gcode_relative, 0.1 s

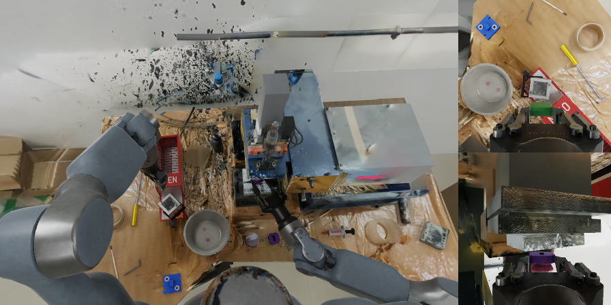R 449 -97 243, 90 42 -10, -42 91 0, 40. L 430 221 280, -1 -1 -100, 65 76 -1, 34. Camera 48 24 1187, 47 -3 -88, -5 -100 1

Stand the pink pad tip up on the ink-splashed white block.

T1 G91 G1 X0.5 Y0.0 Z-2.9 A0.0 B0.0 C0.0 S0.0
T2 G91 G1 X0.0 Y0.0 Z0.0 A0.0 B0.0 C0.0 S0.0
